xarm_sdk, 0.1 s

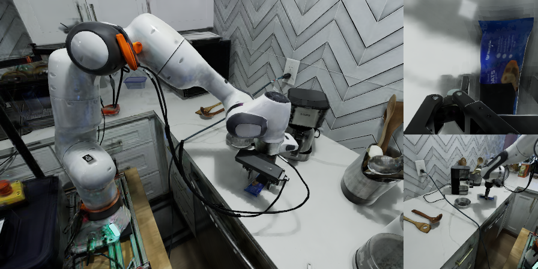R 523 -213 10, 1 -1 -100, -38 93 -1, 72. Camera 121 -558 579, 36 73 -58, 89 -45 -2
arm.set_servo_cartesian([522.6, -212.8, 10.0, -179.4, 0.4, -157.9])
arm.set_gripper_position(695)

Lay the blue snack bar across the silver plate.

arm.set_servo_cartesian([521.2, -211.8, 10.1, -179.8, -0.1, -157.9])
arm.set_gripper_position(693)
